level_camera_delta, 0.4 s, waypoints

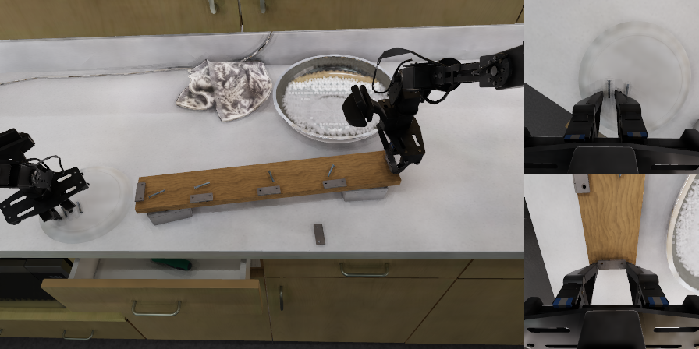R 233 641 523, -1 100 -1, -9 1 100, 45. L -462 688 454, -20 93 30, 83 0 56, 18. Camera 715, -4 79 61, 100 6 0

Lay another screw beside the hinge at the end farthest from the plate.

R499499500500500500512 L500499499499500500489
